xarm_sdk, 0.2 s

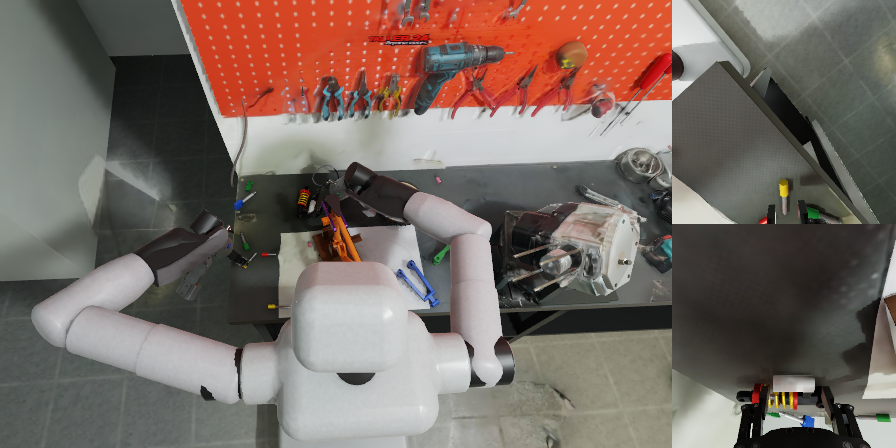R 551 72 32, 19 54 -82, -96 27 -5, 56. L 362 289 56, 15 -11 -98, 60 80 0, 24. Camera -117 42 1152, 47 -3 -88, -5 -100 1
right.set_servo_cartesian([551.4, 72.0, 32.0, -176.8, 34.7, -103.7])
right.set_gripper_position(673)
left.set_servo_cartesian([362.0, 288.9, 56.2, -179.9, 11.0, 143.4])
left.set_gripper_position(287)

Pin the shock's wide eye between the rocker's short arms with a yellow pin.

right.set_servo_cartesian([553.9, 74.0, 25.2, -176.4, 34.3, -103.4])
right.set_gripper_position(681)
left.set_servo_cartesian([362.1, 288.8, 56.2, -180.0, 11.1, 143.4])
left.set_gripper_position(279)
